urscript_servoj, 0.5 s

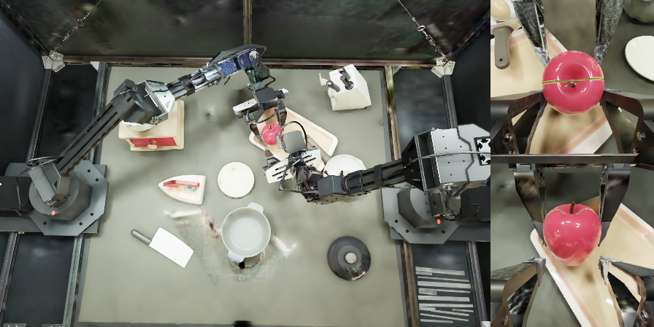R joints 2 17 42 90 -50 -36, 149 -87 40, 74 36 -57, 41 -91 -3, 53. L joints 35 63 -51 -51 94 110, 186 -71 31, -75 -31 -58, -39 92 1, 54. Camera -186 -8 1001, 28 1 -96, 2 -100 0
servoj([0.0404, 0.3051, 0.7272, 1.5635, -0.8715, -0.6277]) # right
rq_move(5) # right
servoj([0.6182, 1.1006, -0.8853, -0.8934, 1.6443, 1.9179]) # left
rq_move(2) # left

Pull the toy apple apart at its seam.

servoj([0.0491, 0.3087, 0.7384, 1.5724, -0.8727, -0.6314]) # right
rq_move(0) # right
servoj([0.6224, 1.0966, -0.9021, -0.8923, 1.6496, 1.9054]) # left
rq_move(0) # left
